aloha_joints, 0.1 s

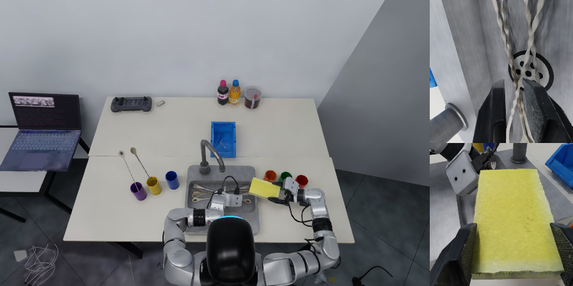R joints -27 -68 17 18 49 2 74, 300 -182 135, 29 88 -38, 95 -32 -2, 58. L joints -64 21 -75 -10 29 78 -49, 332 12 36, 58 -9 -81, -80 12 -58, 17. Camera -86 32 1086, 54 1 -84, 0 -100 -1
[-1.125, 0.372, -1.314, -0.168, 0.508, 1.354, -0.854, 0.20, -0.473, -1.184, 0.294, 0.315, 0.847, 0.030, 1.283, 0.69]

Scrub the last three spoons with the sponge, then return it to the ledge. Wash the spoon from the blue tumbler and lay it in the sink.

[-1.125, 0.372, -1.315, -0.168, 0.508, 1.353, -0.854, 0.21, -0.473, -1.184, 0.294, 0.315, 0.847, 0.030, 1.283, 0.42]
